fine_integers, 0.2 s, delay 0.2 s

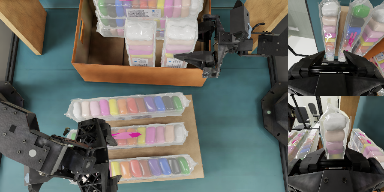R 132 -94 211, 5 99 -15, 100 -5 0, 40. L -145 57 214, 0 -32 -95, 99 16 -6, 63. Camera -157 -17 795, 27 1 -96, 1 -100 -1
13167,-9369,21081,-13612,-12889,-11661,3964,-14454,5692,21359,18766,22318,-3658,6327

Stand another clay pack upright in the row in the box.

13196,-9367,21101,-13617,-12877,-11663,0,-16395,5742,20014,19660,21633,-3142,6420
